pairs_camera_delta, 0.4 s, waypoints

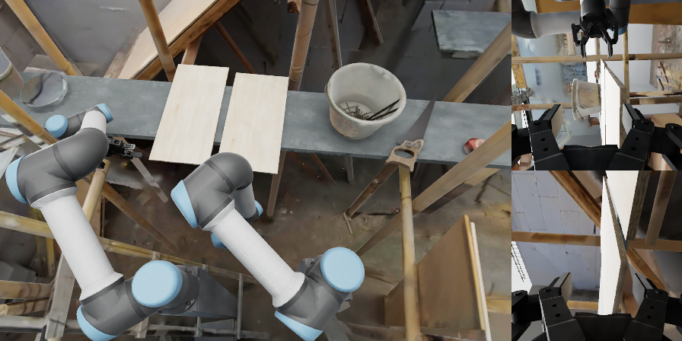R -197 3 1163, -29 -84 46, 7 46 88, 60. L -491 -79 1198, 99 11 -8, 2 41 91, 60. Camera 1049, -2 -45 -89

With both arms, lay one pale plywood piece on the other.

R: position x=-24 y=-5 z=+20 rotation rx=+2.1 ry=-2.1 rz=+1.0 grip=-1 | L: position x=+20 y=+6 z=+20 rotation rx=-1.9 ry=-0.3 rz=-0.9
